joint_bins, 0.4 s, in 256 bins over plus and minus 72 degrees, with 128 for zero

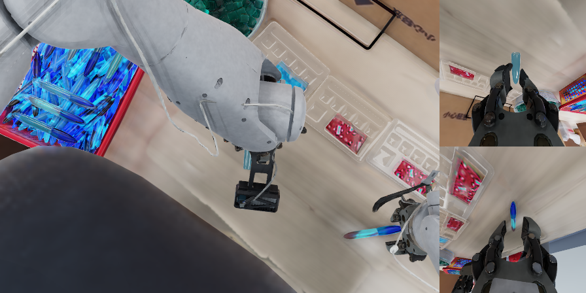R joints 7 -44 -34 -92 94 55 -8, 390 -258 54, 0 -1 -100, -71 -70 1, 33. L joints -19 -89 49 -88 54 -39 -12, 354 40 78, 0 0 -100, -51 86 0, 13. Camera 193 -13 972, 14 10 -98, 60 -80 0

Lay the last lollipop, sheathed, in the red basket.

124 121 122 136 129 119 130 73 128 128 128 128 128 128 128 0
